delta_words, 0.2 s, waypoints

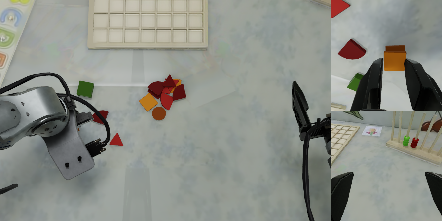R 241 576 117, -16 32 94, 99 1 17, 82. L -171 654 59, -4 100 -4, -90 -6 -44, 23. Camera 686, 0 99 13, 100 0 0

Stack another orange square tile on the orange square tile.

R right 0 tipaway 0 L left 1 down 3 near 1 tipright 1 close 11
